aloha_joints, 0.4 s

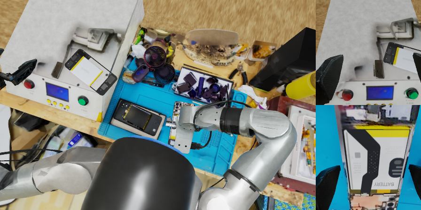R joints -92 -40 109 -23 -15 -5 54, 171 -50 18, -6 0 -100, -16 99 1, 81. L joints 58 66 106 -14 -65 70 -47, 163 385 268, 85 0 -53, 0 -100 0, 82. Camera 88 7 702, 18 6 -98, 34 -94 0
[1.009, 1.159, 1.855, -0.243, -1.134, 1.230, -0.813, 1.00, -1.612, -0.690, 1.905, -0.405, -0.262, -0.093, 0.950, 0.98]

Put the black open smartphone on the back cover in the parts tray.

[1.009, 1.159, 1.855, -0.243, -1.134, 1.230, -0.813, 1.00, -1.612, -0.688, 1.908, -0.400, -0.265, -0.091, 0.948, 0.97]
